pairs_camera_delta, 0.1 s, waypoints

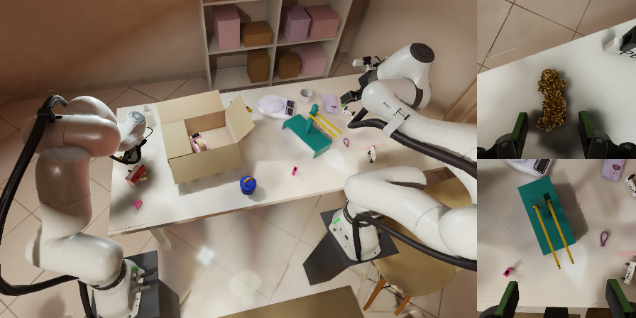R 448 -223 1015, -12 17 98, 97 -20 15, 85. L -567 -5 1324, -43 50 75, 9 -80 59, 52. Camera 1084, 0 -59 -81

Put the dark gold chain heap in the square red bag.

R: grip=+1 | L: position x=+0 y=+1 z=-3 rotation rx=+0.2 ry=+0.2 rz=+0.5 grip=-52
